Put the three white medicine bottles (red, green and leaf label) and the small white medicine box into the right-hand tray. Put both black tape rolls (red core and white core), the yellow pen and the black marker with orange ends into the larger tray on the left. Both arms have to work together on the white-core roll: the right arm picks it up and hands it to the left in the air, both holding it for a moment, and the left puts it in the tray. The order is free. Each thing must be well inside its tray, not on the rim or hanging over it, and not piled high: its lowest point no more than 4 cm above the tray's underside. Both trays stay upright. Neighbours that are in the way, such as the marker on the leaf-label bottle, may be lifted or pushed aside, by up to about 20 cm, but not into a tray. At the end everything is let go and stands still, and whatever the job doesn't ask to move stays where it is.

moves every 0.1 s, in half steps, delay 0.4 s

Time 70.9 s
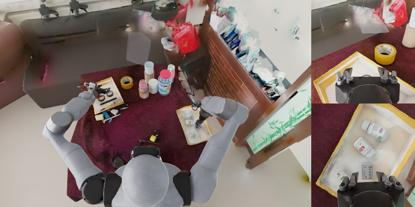C557 R584814404498600501570500571051e585670347 L406795480518559579596508472072e385702344

R500488496
R500494498
hold
hold
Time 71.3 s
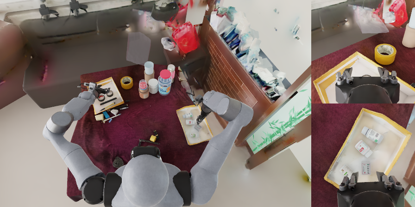C557 R584803404498600502570500571051e584662342 L406795480518559579596508472072e385702344

hold
hold
hold
hold
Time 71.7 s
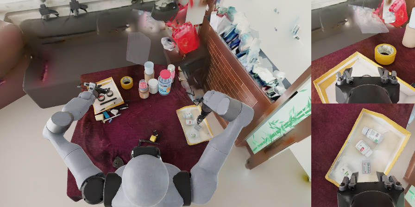C557 R584802404498600502570500571051e584661341 L406795480518559579596508472072e385702344

hold
hold
hold
hold
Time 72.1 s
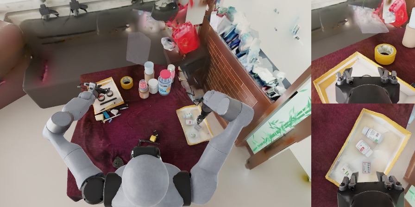C557 R584801404498600502570500571051e584661341 L406795480518559579596508472072e385702344

hold
hold
hold
hold
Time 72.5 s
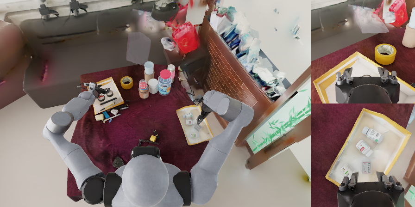C557 R584801404498600502570500571051e584661341 L406795480518559579596508472072e385702344

done
